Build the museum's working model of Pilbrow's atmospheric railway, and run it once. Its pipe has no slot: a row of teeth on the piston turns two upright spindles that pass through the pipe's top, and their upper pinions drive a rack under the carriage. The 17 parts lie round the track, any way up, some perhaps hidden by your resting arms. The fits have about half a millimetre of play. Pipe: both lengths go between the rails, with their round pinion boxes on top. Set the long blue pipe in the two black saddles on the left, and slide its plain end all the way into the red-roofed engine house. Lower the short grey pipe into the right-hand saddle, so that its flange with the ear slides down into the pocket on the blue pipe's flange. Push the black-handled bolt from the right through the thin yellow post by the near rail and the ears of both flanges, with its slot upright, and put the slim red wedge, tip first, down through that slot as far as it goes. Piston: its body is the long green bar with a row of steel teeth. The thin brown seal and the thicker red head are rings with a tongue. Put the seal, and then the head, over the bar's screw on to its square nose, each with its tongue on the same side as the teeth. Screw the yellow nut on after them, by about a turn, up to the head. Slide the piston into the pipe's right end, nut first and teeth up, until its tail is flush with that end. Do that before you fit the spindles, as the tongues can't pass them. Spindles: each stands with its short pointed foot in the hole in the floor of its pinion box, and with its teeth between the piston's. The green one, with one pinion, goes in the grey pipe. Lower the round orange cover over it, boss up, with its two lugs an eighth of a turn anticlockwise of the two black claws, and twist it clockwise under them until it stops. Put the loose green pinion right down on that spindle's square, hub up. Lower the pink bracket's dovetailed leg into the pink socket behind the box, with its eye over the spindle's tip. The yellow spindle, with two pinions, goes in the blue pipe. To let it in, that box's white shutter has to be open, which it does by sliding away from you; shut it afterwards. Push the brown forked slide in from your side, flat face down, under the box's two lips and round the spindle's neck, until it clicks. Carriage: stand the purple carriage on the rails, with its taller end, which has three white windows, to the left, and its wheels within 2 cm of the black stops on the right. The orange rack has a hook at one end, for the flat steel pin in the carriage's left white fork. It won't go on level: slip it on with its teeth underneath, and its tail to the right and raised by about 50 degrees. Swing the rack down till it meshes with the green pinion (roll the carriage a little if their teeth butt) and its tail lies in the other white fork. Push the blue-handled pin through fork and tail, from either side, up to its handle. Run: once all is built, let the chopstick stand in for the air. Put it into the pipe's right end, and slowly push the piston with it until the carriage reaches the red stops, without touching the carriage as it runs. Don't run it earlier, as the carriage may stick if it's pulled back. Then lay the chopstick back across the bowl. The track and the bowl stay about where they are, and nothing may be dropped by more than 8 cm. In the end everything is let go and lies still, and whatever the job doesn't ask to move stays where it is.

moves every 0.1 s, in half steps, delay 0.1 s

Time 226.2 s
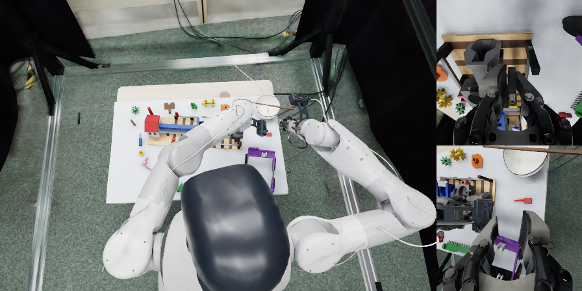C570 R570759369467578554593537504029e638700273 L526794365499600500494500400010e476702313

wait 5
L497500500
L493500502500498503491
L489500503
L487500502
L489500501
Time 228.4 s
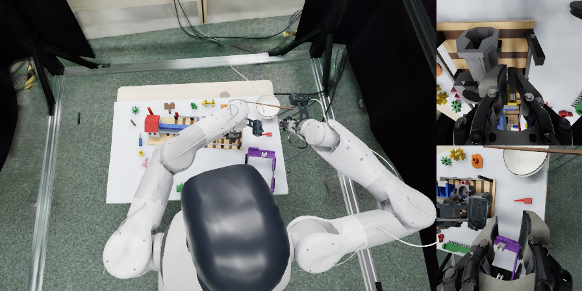C570 R570759369467578554593537504029e638700273 L521795365498600499495499400010e470702315

L489498501
L486498501e476504506
L487500502e476508506
L500500500
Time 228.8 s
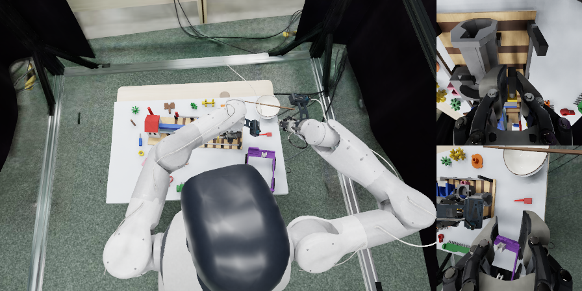C570 R570759369467578554593537504029e638700273 L518795365497600500495500400010e468702316

L500500500
hold
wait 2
L497500500
L494500500
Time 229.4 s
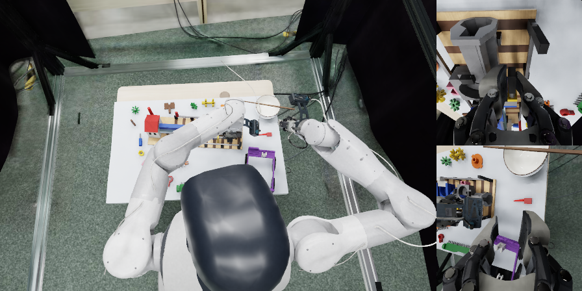C570 R570759369467578554593537504029e638700273 L518795365498600499495499400010e466703316

L490498502
L487498502
L490498502
L490498502
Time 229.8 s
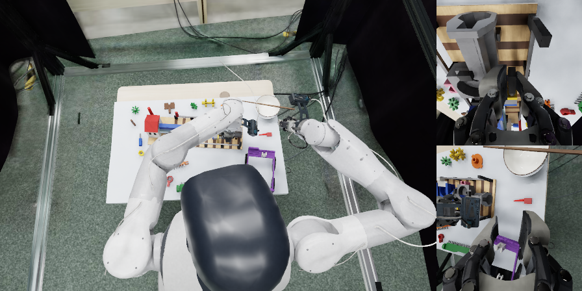C570 R570759369467578554593537504029e638700273 L516795365498600499495499400010e465702317

L487498502
L489500503500502500491
L492500503
L486498504e480506504
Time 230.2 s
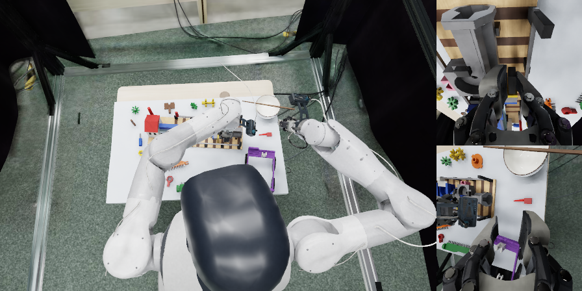C570 R570759369467578554593537504029e638700273 L515795365498600499495499400010e463702317

L500500500
L500500500
hold
hold
